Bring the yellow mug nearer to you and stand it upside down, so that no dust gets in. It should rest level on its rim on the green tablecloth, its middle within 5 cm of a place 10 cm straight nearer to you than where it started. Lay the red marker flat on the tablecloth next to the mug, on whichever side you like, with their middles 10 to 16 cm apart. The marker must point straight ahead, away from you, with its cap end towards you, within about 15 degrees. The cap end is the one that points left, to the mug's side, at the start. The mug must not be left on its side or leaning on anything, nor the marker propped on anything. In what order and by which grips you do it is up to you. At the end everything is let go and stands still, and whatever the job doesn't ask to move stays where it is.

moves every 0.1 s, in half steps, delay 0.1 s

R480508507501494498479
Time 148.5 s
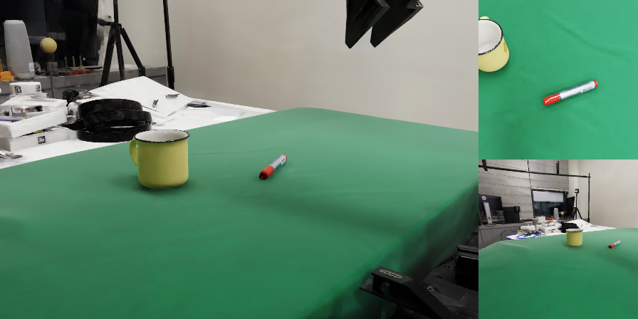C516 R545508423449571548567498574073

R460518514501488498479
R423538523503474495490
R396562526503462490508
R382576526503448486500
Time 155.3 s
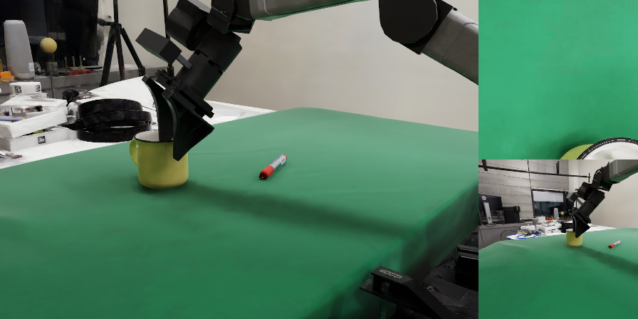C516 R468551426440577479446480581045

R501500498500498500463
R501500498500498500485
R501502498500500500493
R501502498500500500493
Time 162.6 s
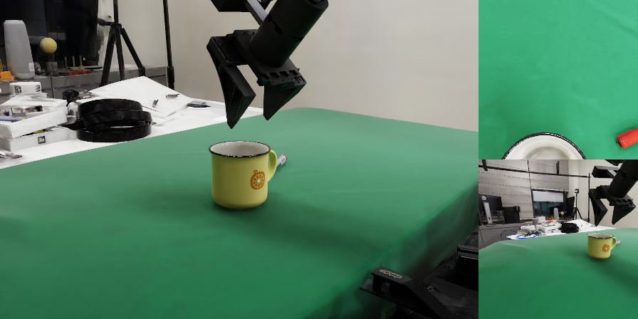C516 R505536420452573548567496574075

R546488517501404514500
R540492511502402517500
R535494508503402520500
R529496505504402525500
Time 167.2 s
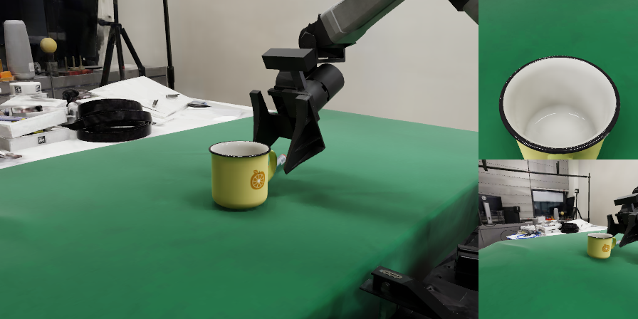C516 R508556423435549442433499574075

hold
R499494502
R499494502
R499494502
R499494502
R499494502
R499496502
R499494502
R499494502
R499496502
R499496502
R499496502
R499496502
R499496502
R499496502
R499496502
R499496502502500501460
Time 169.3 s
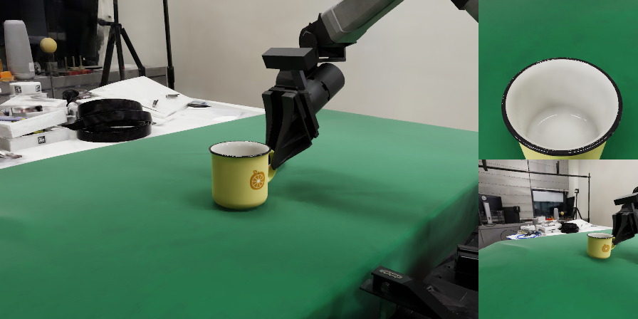C516 R509555422435549442433499574015

R500504500500500500487
R500504500500500500487
R500502500500500500487
R500478500495500504490
R500454500490500510490
R499434502495500509490
R487416511504498509490
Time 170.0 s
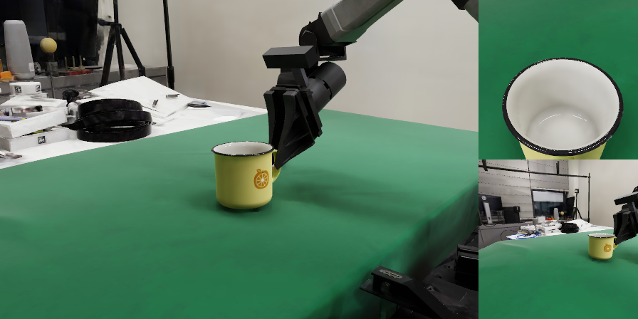C516 R510554420437549440432504574014

R481406513516496504490
R484402512523494499490
R486408504531490490490
R490416494535488483490
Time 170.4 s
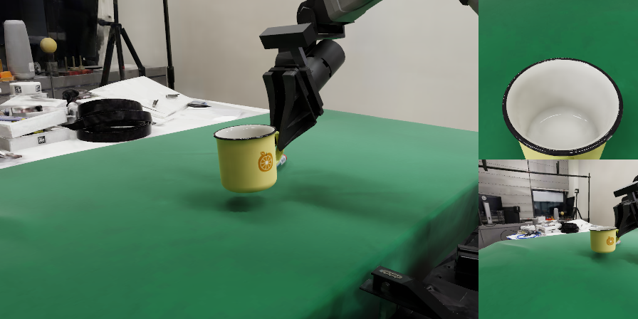C516 R511546421442556441431504572014

R494430490538488478490
R502440488538488473490
R507448488540490474490
R509454489542490473490
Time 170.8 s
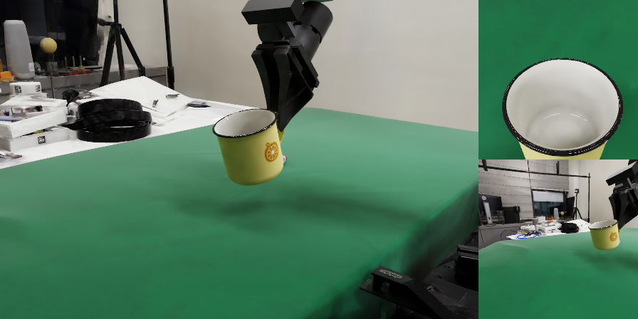C516 R512539417457574448424502565014

R511456488542492473490
R514456487542492473490
R513458489544492474490
R513460489546492475490
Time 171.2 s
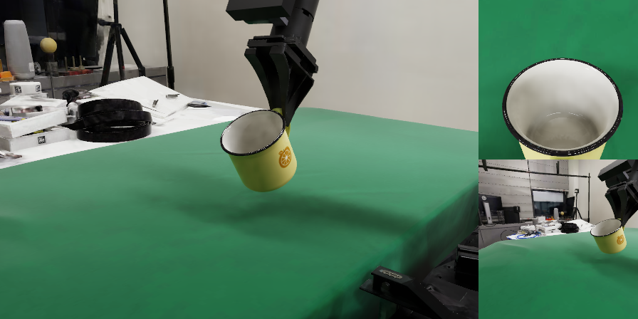C516 R514537413475589461419503559014

R515464490546492475490
R519468487547492474490
R523472488547494474490
R527476488548494472490
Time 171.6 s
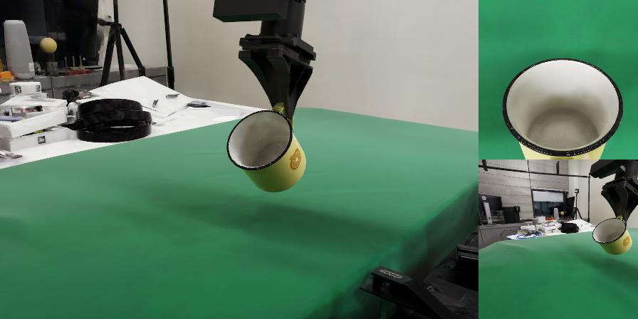C516 R515535409490598481415501552014

R530482492548494472490
R530484496551494471490
R530488501552494472490
R526490503553494475490
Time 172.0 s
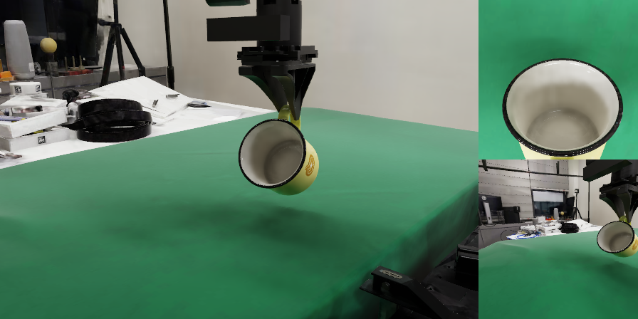C516 R518535404505600502411503546013

R524496507555494476490
R519498511557492479490
R514504517552494485490
R512506520544496488490
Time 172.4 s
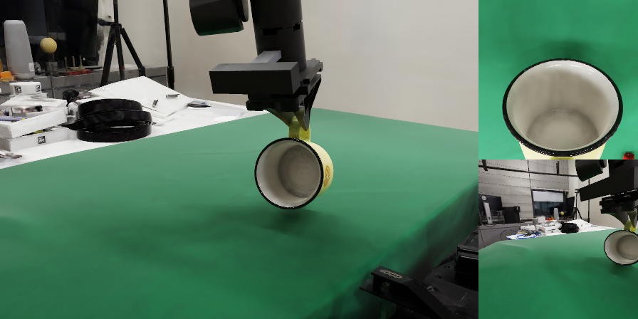C516 R521538402517595525409506540013

R510500524533500491490
R505502524525500493490
R503508520518500496490
R505516516514500496490
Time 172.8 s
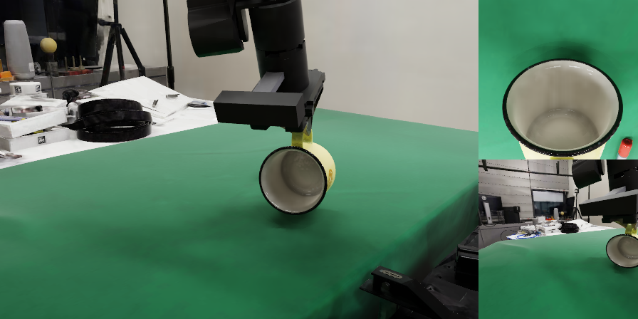C516 R522539404519591538408502540013

R507516513510500494490
R505516512510500494490
R503514511509500496490
R503510511510500494490
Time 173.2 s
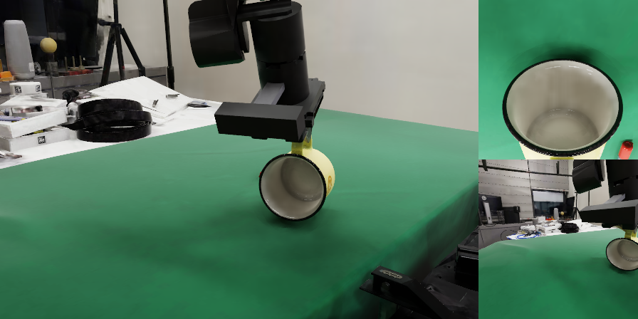C516 R522541404519590538408502540013

R503506511508500493490
R503504511508500493490
R503504511507500495490
R503504511507500495490
R503504511508500493490
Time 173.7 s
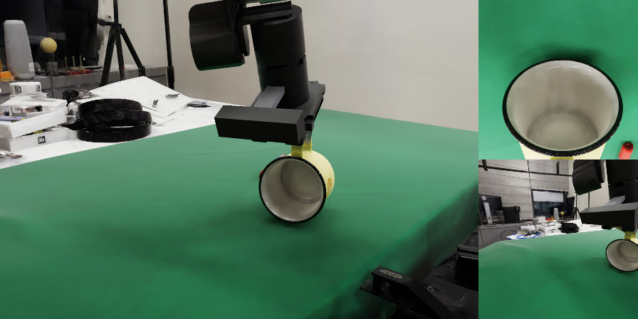C516 R522542404519590539408502540013

R503504511507500495490
R501506507505500496490
R500506504
R501506503
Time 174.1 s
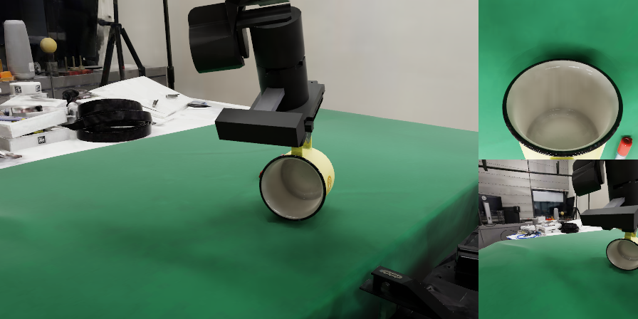C516 R522542405520589542408502539013

hold
R500508500
R500514500
R500516500
R503514499
R503514499
R504516497
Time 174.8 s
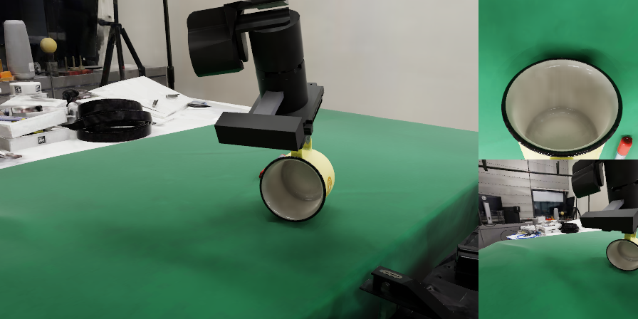C516 R522542406520588542408502539013

R504514497
R504514497
R503514495
R503514495
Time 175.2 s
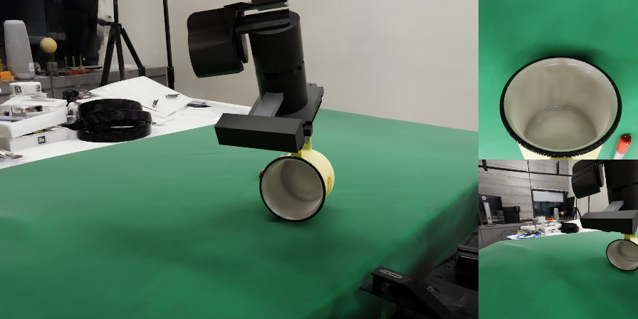C516 R522542406520588544408501539013

R503514495
R503514495
R504514493
R502512492
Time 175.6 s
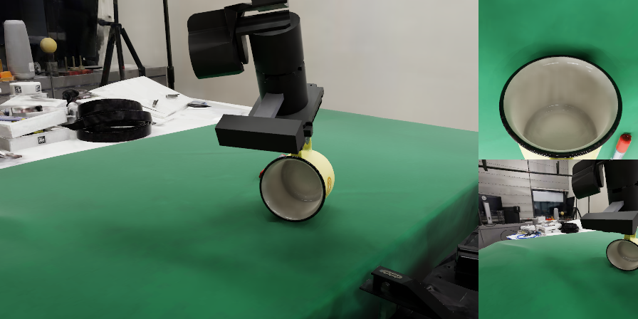C516 R522542406520588544408501539013

R502512492495502497540
R502512492494502499540
R501512494494502499540
R500498496496500503535
R497490498500500504516
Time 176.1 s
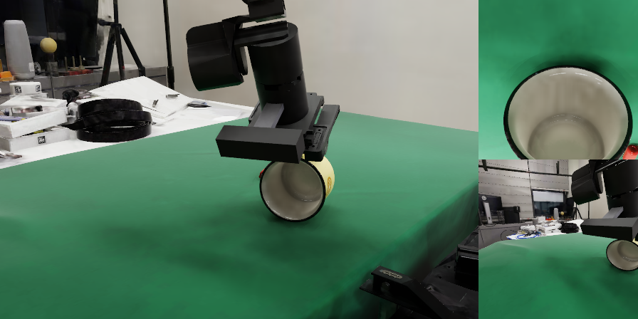C516 R523545405522588542408504540062

R497488501501500503508
R497488501
R497488501
R495488502
R495460504
R493434508
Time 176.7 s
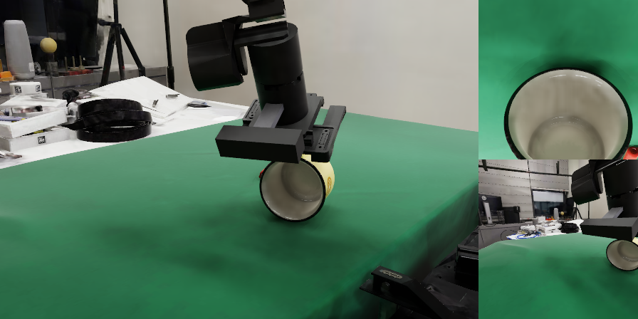C516 R523545405523588541408505540075

R489426508501504510500
R486434508502510517500
R491452504500530528500
R496464503500548537500
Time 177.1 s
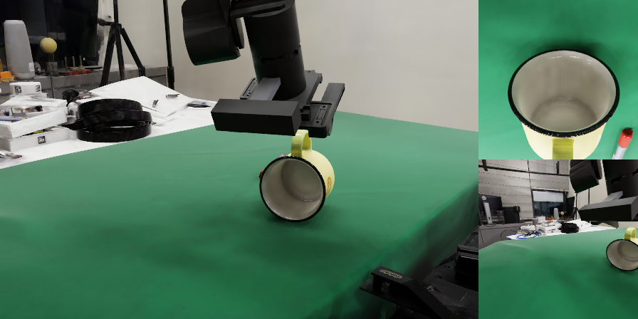C516 R522538405522589541409503542075

R498472503496582555500
R501478503493606570500
R498478499487628580500
R497478494482640586500
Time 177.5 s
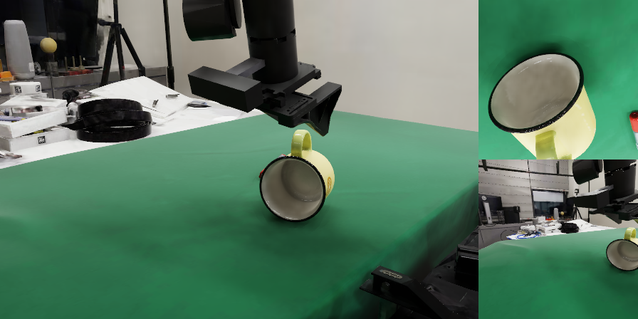C516 R522536407511594531440481578075

R497478489470648577500
R503486483459652569500
R505496480448652551500
R502500476439652539500
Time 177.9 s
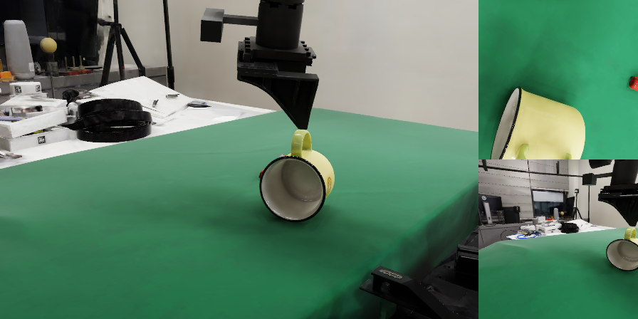C516 R522534408493598518508482598075

R500498472432652524500
R495494472429652513500
R492496473426654497500
R481500480425654486500
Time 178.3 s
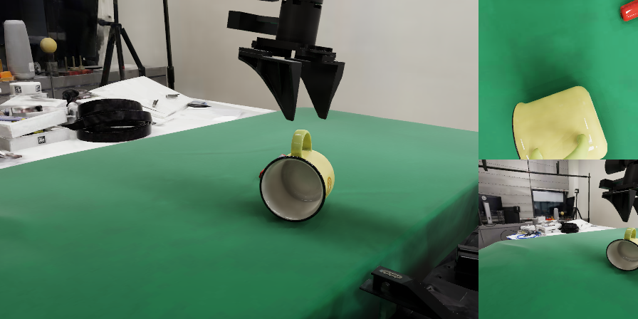C516 R526534404487599492582515556075

R478514486427646475500
R475522491433638469500
R479530493445612471500
R486542492455590475500
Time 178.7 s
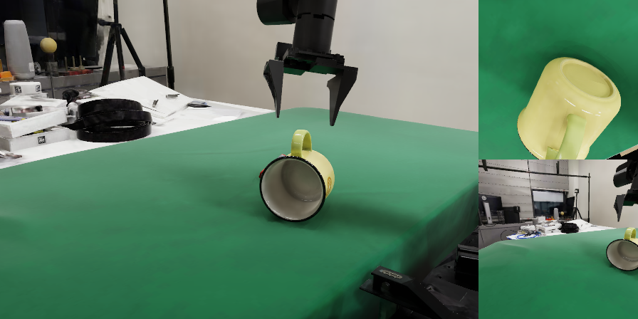C516 R525535401485595472599513493075

R495552493468558480500
R497556496480534487500
R500542500489516491500
R505530498491508492500
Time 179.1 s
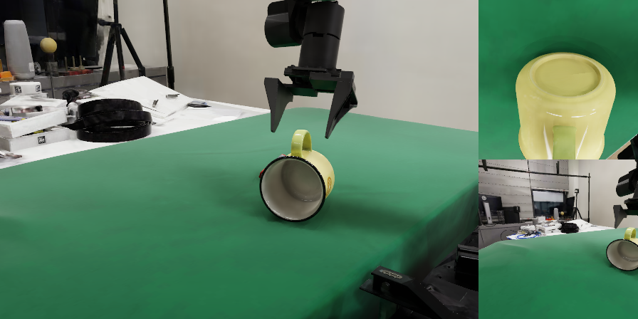C516 R523540399483592464593504464075

R506524501492506493500
R506522501494504494500
R508522502494504494500
R508522502494502494500
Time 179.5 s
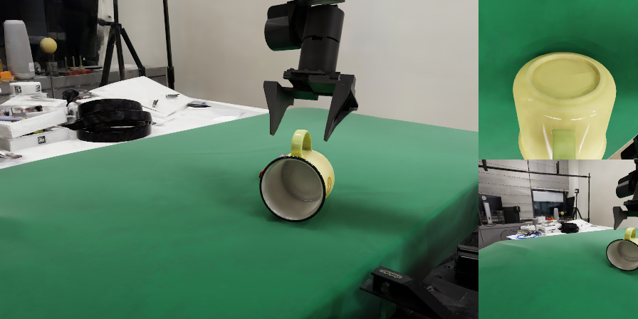C516 R523540399483591463592502462075

R508520502496502495500
R504512500
R502504501
hold
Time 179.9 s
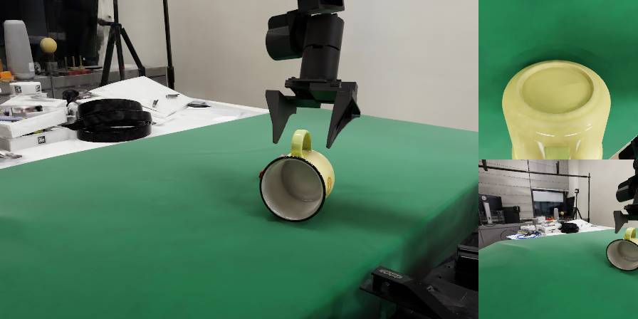C516 R524543399484591462592499461075

hold
R500500500500500500460
R500500500500500500460
R500500500500500500460
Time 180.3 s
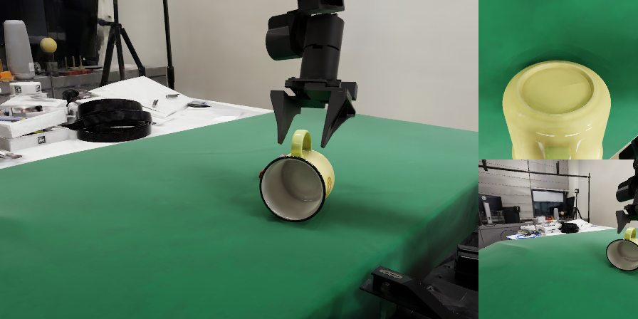C516 R524543399484591462592499461049

R500500500500500500462
R500500500500500500484
R500500500500500500487
R500500500500500500487
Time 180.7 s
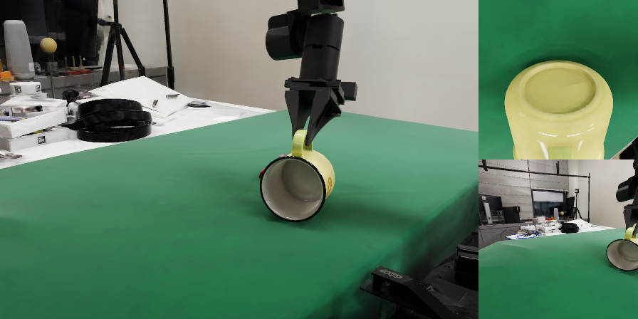C516 R524543399484591462592500461014

R500500500501500498487
R500478500
R500456500
R496442503509496496490
R485430510520492502490
R476436514534484501490
R475448507541478496490
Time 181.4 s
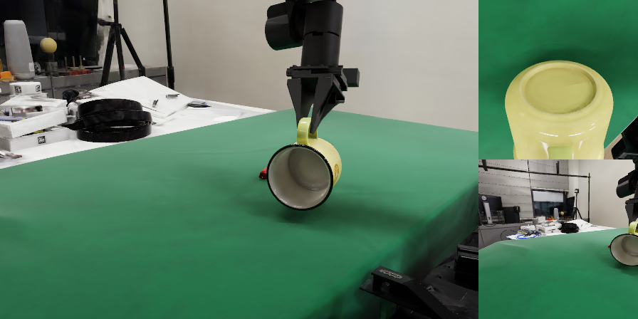C516 R525538400489592463592496462014

R471460502546474491490
R472472505549472491490
R473482512550474489490
R475486516552474490490
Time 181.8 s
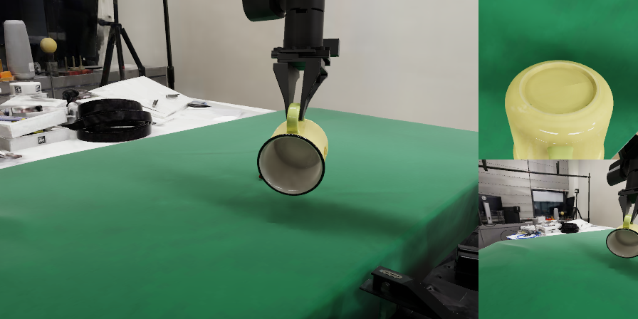C516 R521534400497598482597498474014

R472486517553474491490
R470484517554474494490
R464486519557474497490
R459486523557474500490
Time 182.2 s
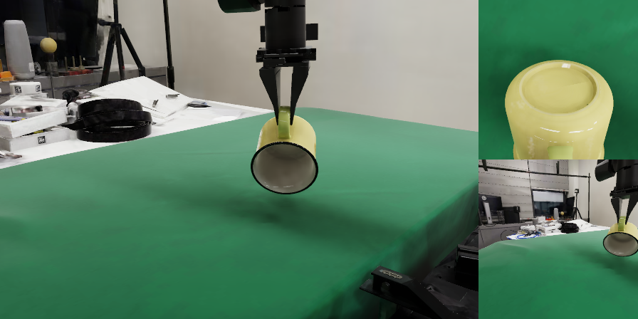C516 R518536401505600503599496486014

R459488523557472500490
R465492522558472498490
R467496523558472498490
R476502519558472496490
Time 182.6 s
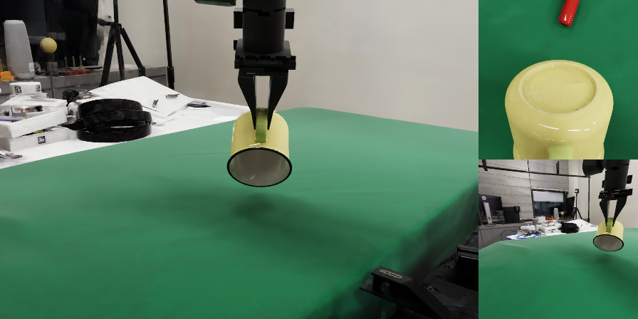C516 R510538403500596528600500499014

R478496520558474496490
R477488521560474499490
R477482521561474502490
R479476520562474505490
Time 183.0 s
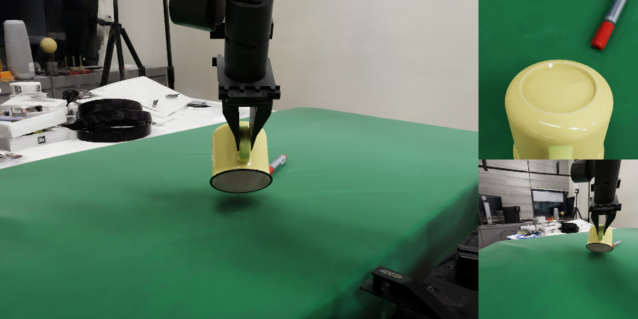C516 R504545405495587549599499512014

R482468520561474507490
R484470521560474508490
R489474519560476508490
R493478517559476506490
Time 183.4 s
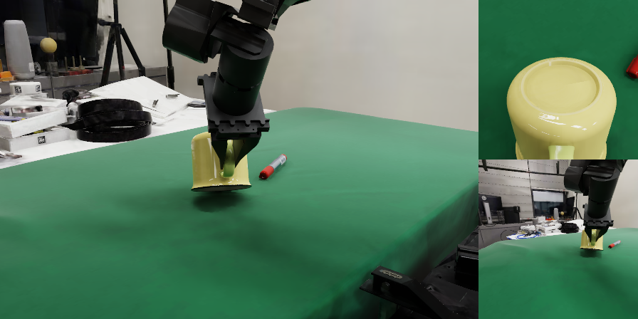C516 R497551407481571568597501525013

R498484512557476505490
R501486510554478505490
R509474508542484498490
R511474504533490494490
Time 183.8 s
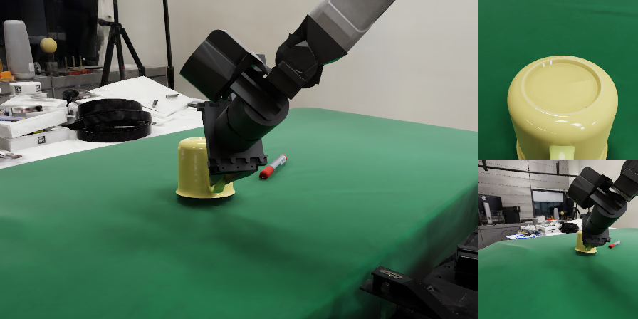C516 R493557409466551579592503538013

R506478506529492498490
R502482505526494503490
R503486504522498498490
R504494500517500494490
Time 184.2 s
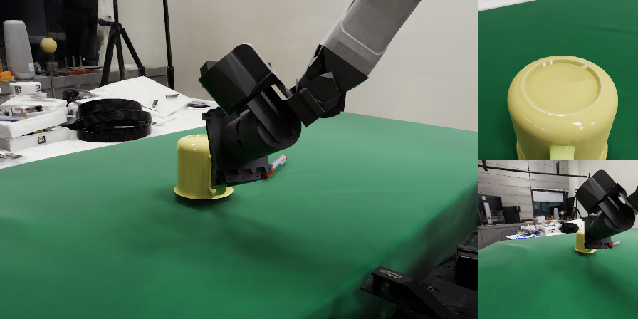C516 R493558410460542581590500544013

R503492499514502496490
R500488500512504500490
R500492500509504500490
R501498498509504500490
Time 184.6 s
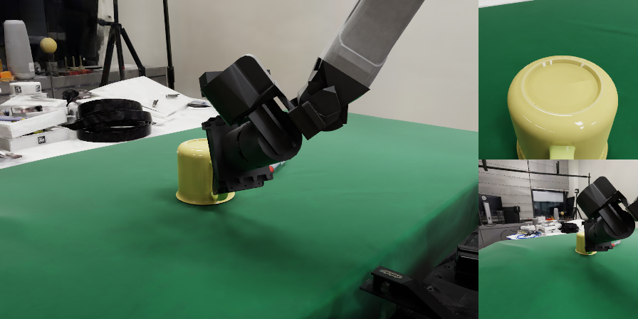C516 R493559411460540582590498544013

R501500498507502499490
R502500497506502497490
R503500495505500496490
R503500495
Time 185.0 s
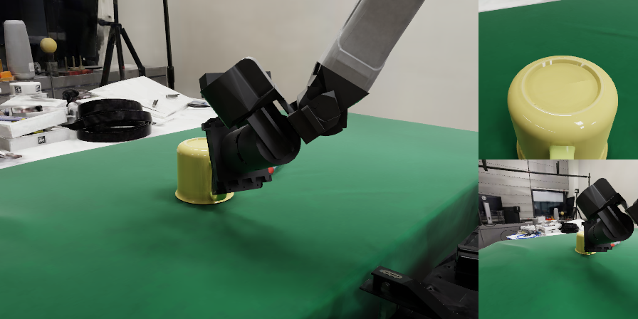C516 R493559411460539583590498544013

R503500495
R503500495
R503500495
R505500496
R504500497
hold
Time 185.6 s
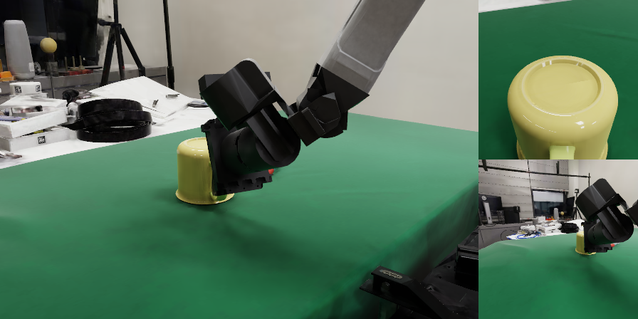C516 R493559411461538584590497543013

hold
hold
R500500500500500500540
R500500500500500500540
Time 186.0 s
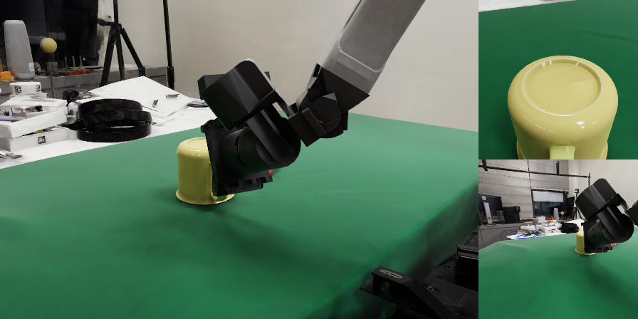C516 R493559410461538584590496544016

R500500500499500502537
R498500499499500502516
hold
R496498500
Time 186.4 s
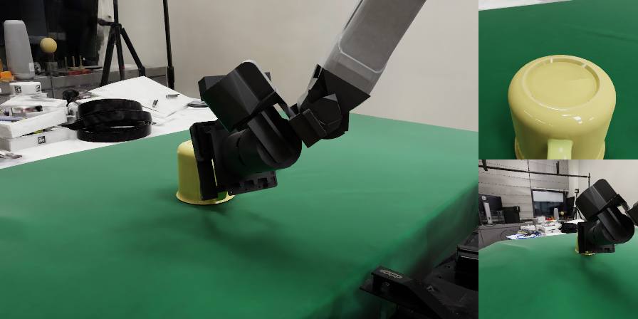C516 R494559410461537584590495543056

R496498500
R509486471
R522476444
R532460440498502503500
R524428454498506512500
R520388502481528521500
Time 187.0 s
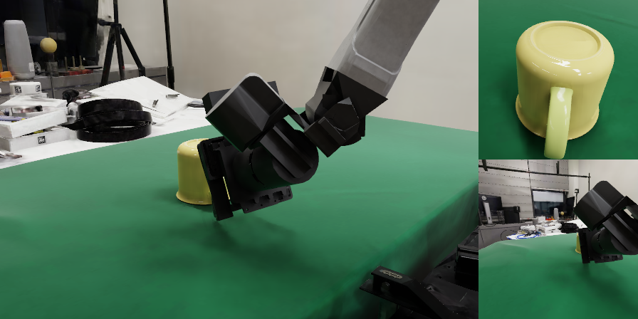C516 R500561401463542583588487546056

R526370535467546523500
R503360568457558536500
R481356595454566550500
R480380608450566548500
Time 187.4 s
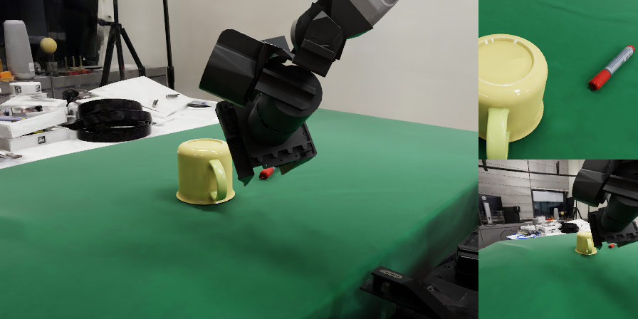C516 R511550407486555583594481528056

R486404611449564542500
R487450612446562534500
R493498611444560526500
R495554594445554520500
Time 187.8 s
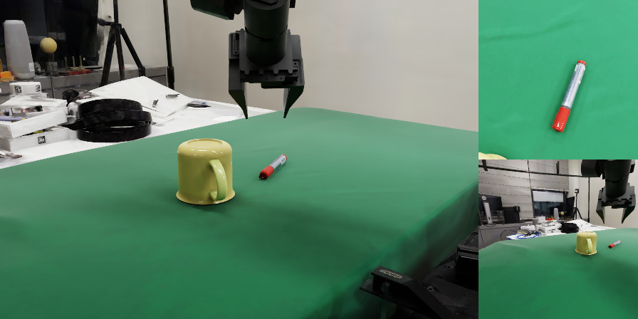C516 R514535426508572569600495494056

R493584578450550520500
R489584544460538519500
R484572521471528518500
R484532505484516516500
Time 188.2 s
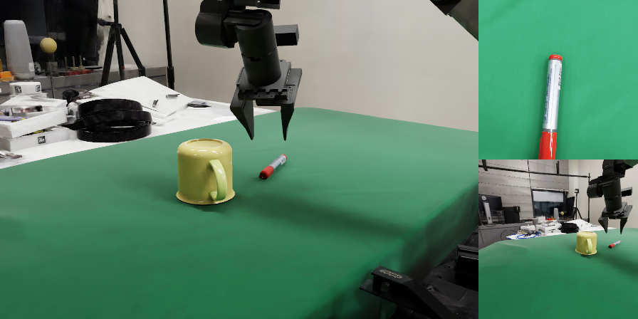C516 R517550438521586547595493470056

R482502499492510514500
R483486502495506513500
R485484506498506512500
R488486505497504510500
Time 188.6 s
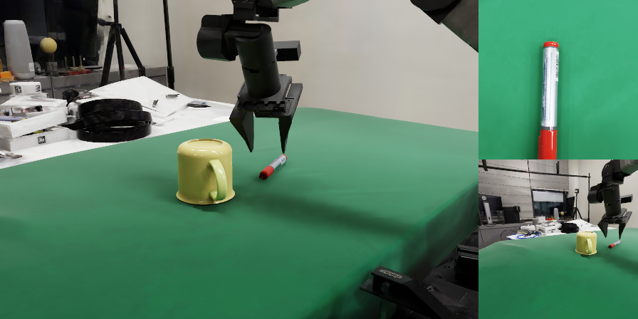C516 R516554438521588542594494467056

R491488504498504508500
R492490502499502506500
R496496503
hold
